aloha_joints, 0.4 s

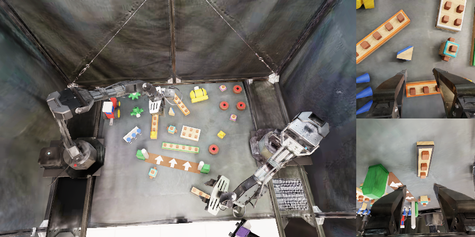R joints 42 11 22 -36 52 -85, -193 -103 77, 25 42 -87, -86 51 0, 47. L joints 37 17 13 -28 49 56, 212 63 70, -16 -40 -90, -99 9 14, 47. Camera -276 10 1033, 42 -2 -91, -5 -100 0
[0.649, 0.290, 0.227, -0.487, 0.859, 0.974, 0.72, 0.740, 0.197, 0.386, -0.632, 0.912, -1.479, 0.72]

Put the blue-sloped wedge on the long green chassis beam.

[0.719, 0.330, 0.203, -0.595, 0.815, 1.349, 0.73, 0.740, 0.197, 0.386, -0.632, 0.912, -1.479, 0.73]
